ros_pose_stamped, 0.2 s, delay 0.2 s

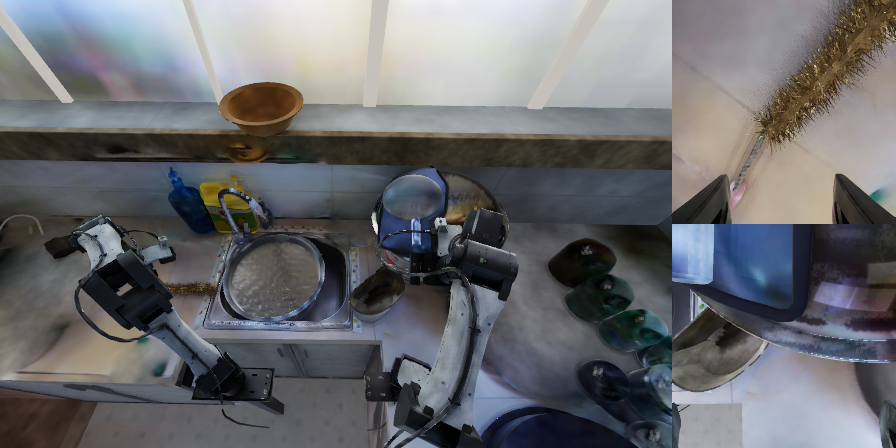R 196 -273 314, 47 2 -88, 0 -100 -2, 98. L 263 518 113, 3 -3 -100, -77 -64 -1, 51. Camera -122 -49 887, 62 1 -79, 2 -100 0
right_pose: {position: {x: 0.1960, y: -0.2732, z: 0.3143}, orientation: {x: -0.971, y: 0.004, z: -0.241, w: 0.010}}
right_gripper: {position: 0.0982}
left_pose: {position: {x: 0.2634, y: 0.5179, z: 0.1134}, orientation: {x: 0.906, y: -0.422, z: 0.021, w: 0.005}}
left_gripper: {position: 0.0512}

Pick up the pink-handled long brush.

left_pose: {position: {x: 0.2619, y: 0.5575, z: 0.0921}, orientation: {x: 0.871, y: -0.491, z: -0.014, w: -0.009}}
left_gripper: {position: 0.0454}
